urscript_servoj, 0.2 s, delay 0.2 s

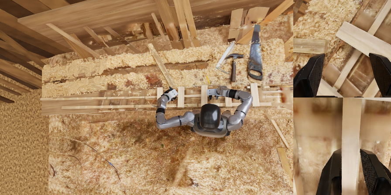R joints -73 -34 87 -3 40 50 31, 213 -23 12, -10 26 -96, 99 12 -7, 22. L joints -77 128 -105 -20 -50 -2 -36, 192 283 143, 44 -30 -84, -78 -60 -19, 58. Camera 5 4 1690, 9 30 -95, 10 -95 -30
servoj([-1.2738, -0.5938, 1.5103, -0.0448, 0.6969, 0.8757, 0.5381]) # right
rq_move(188) # right
servoj([-1.3373, 2.2308, -1.8266, -0.3450, -0.8658, -0.0421, -0.6238]) # left
rq_move(76) # left

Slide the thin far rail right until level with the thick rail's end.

servoj([-1.2267, -0.7053, 1.4950, -0.0885, 0.6000, 0.8185, 0.6098]) # right
rq_move(237) # right
rq_move(75) # left
